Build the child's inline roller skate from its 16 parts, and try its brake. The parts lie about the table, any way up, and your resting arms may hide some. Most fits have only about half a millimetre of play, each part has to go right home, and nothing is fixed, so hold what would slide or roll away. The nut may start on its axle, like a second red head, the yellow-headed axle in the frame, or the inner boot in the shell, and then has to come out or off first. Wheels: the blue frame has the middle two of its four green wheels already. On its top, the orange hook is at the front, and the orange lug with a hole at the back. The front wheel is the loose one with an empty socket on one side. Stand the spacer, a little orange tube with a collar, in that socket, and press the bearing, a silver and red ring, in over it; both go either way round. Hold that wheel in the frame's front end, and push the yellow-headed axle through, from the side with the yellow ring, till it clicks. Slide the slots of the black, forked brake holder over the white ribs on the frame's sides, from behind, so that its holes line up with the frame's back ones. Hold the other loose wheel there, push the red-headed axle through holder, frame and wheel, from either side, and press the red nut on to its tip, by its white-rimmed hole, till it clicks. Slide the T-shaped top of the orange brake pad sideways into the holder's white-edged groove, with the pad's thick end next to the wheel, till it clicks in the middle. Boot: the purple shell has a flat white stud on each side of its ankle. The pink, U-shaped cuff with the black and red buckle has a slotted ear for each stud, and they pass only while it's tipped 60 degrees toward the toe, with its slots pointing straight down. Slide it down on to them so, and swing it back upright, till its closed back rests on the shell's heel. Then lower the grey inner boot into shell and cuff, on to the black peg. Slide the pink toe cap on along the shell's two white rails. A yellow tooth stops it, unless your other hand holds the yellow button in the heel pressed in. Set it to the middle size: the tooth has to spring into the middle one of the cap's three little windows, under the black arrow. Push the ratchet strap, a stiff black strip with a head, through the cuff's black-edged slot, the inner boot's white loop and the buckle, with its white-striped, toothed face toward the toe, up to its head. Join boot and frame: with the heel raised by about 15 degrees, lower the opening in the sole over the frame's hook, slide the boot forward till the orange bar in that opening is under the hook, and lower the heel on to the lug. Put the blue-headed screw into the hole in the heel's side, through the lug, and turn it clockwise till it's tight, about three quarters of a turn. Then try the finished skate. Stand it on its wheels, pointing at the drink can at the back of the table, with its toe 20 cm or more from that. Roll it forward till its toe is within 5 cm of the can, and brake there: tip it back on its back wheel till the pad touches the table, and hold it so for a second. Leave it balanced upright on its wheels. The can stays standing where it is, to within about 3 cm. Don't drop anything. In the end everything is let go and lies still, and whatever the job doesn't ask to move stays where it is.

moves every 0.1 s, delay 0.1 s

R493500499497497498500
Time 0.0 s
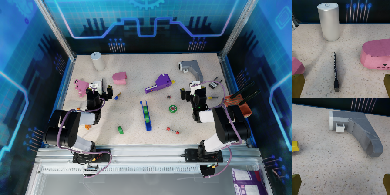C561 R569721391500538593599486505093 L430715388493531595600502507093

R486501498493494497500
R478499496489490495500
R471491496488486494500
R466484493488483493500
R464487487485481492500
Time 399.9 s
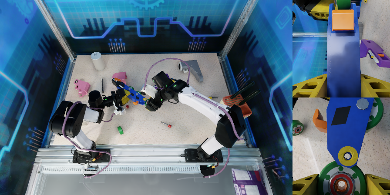C561 R502703352447584511534509593050 L478703367592503538498600497033

R499503499 L501499499
R499503499
R500503498 L501499499
R501503498 L501499499
R503503497
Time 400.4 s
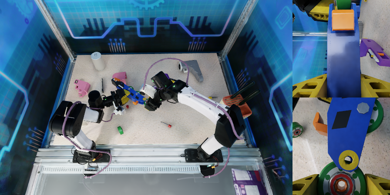C561 R501703353446583512534508594050 L477703367592503539498600497033

R504503496
R504503496
R504503496496501499490
R503502496495501499490
R502502497495501499490
R501502497495500498490
R501502498496500498490
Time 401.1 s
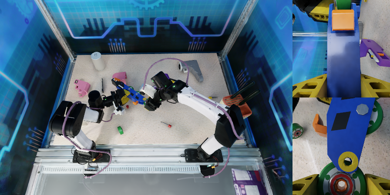C561 R501703353445583512534509594050 L477703367592503539498600497033

R500501499496500498490
R499500500497500498490
R499500501497500498490
R499500501497500499490
R499500501497500499490
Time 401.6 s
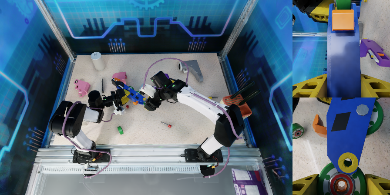C561 R501703353446583511534510593050 L477703367592503539498600497033

R499499501497500499490
R498499502497500498490
R498499502498500499490
R498499502
R499498502500500500490
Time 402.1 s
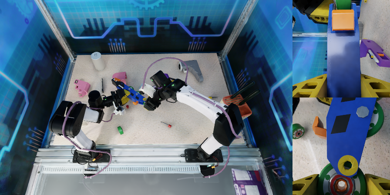C561 R500703353446583510534511593050 L477703367592503538498600497033

R498498503500500501490
R498498503501500503490
R497498504502500504490
R497498503503500505490
R498498502504501505490
R498498502504501505490
R498498503504501506490
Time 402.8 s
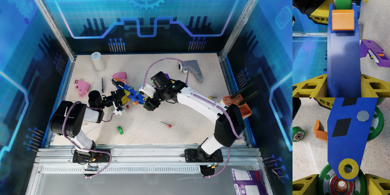C561 R499703353442581512534510594050 L477703367592503538498600497033

R499498504503501504490
R499498503502501503490
R500498503
R500498503
R501498503
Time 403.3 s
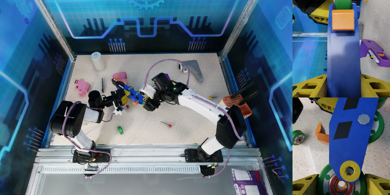C561 R498703353439578514533509594050 L477703367592503538498600497033

R501498502
R501498502
R501498502
R501499502
hold
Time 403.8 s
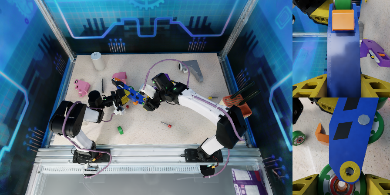C561 R498702353439578514534509594050 L477702367592503538498600497033

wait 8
R500499501502500501490
R499499502503500502490
R499499502504500502490
R499499503505500503490
R498499503505500503490
R498499503505500503490
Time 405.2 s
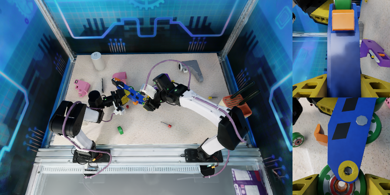C561 R498703354437576517534507594050 L477702367592503539498600497033

R498499504505500503490
R498499504505500503490
R497499504504500502490
R496499505503500501490
R495499505
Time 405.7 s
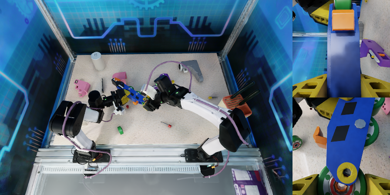C561 R498703354434572520533505594050 L477702367592503539499600497033

R494499506
R493499507
R492499508
R492499508
R492499507
R493499506
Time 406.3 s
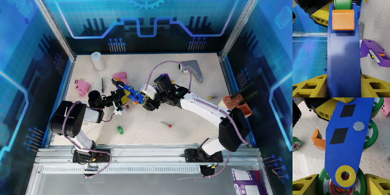C561 R497702355433572521533504594050 L477702367592502539499600497033

R494499506
R494499506
R494499506
R495499505
R498499502
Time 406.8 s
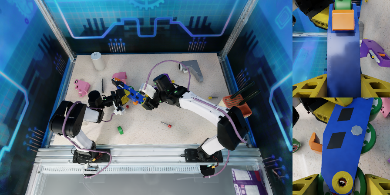C561 R496703356433572521534504594050 L477702367592502539499600497033

R499499501
hold
hold
hold
hold
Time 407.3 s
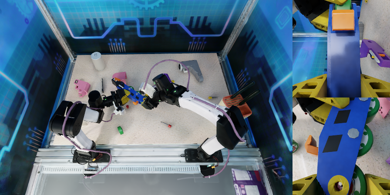C561 R496703357434572522534503594050 L477702367592502538499600497033

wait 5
R500499499
R499499498
R499499497
R498499497500499500490
R498499497
R498499497
R498499497
R498499497
R498499497
R499499498
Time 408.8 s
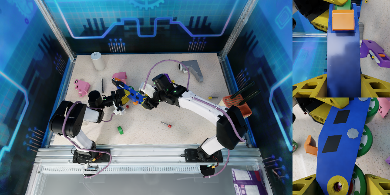C561 R496703357434572522534502594050 L478702367592502538499600497033

R499499498
R499499498
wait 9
R500499499
R500498498
R500498497
R500497497
R501498497
R501498498
R501497498
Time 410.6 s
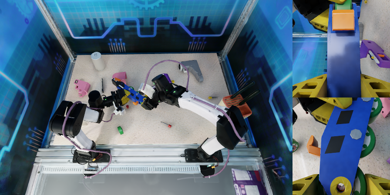C561 R495703356435572522534503594050 L478703367593503538498600497033

R501497498
R501497498
R501497499
R501497500
R501498500
R500498501
R500498501
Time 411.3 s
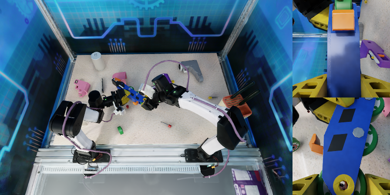C561 R496703356435573521533503594050 L478703367593503538498600497033

R500498501
R500498501
R500498501
R500499501
hold
R500499502
R499499502
R499499502
R499499503
R499499503
R498499503
R498499503
R497499503
R497499504
R497499503
R497499503
R497499503
R497499503
R497499503
R497499503
R498499503
R498500502
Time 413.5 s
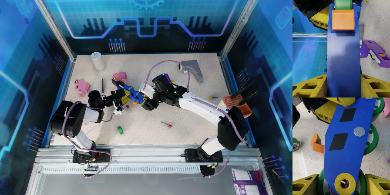C561 R496702356435573521534503594050 L478702367592502538499600497033

R498499502
R498499501
hold
hold
hold
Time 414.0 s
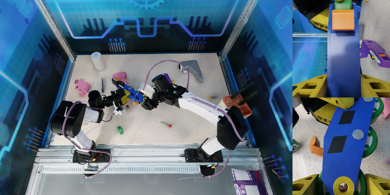C561 R495702356434572522534502594050 L478702367592502538499600497033

hold
R501500500
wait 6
R502500499
R502499499
R502499499
R502499499
hold
hold
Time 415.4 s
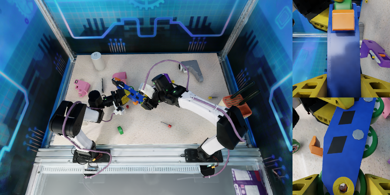C561 R495702356434572521533503594050 L478702367592502538499600497033

hold
hold
hold
R502499501
R502499501
R502499501
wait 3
R500498501501500501509
R499497501
